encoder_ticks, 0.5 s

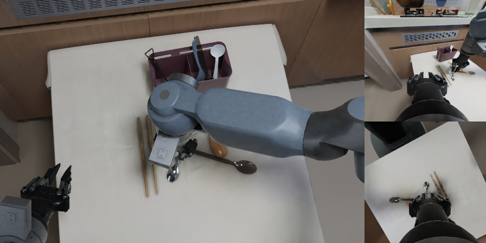R joints -8 83 -62 60 -33 4 -65, 428 30 47, -1 1 -100, 45 89 0, 20. L joints 17 -16 75 -111 -70 -14 -29, 397 264 176, 73 -23 -65, -30 -95 0, 22. Camera 106 60 1154, 34 -5 -94, -14 -99 0
1958,2988,1344,2731,1677,2092,1310,20,2238,1868,2903,787,1252,1885,1724,22

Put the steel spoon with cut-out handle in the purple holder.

1954,2990,1340,2731,1672,2080,1309,21,2238,1868,2903,787,1252,1885,1724,22
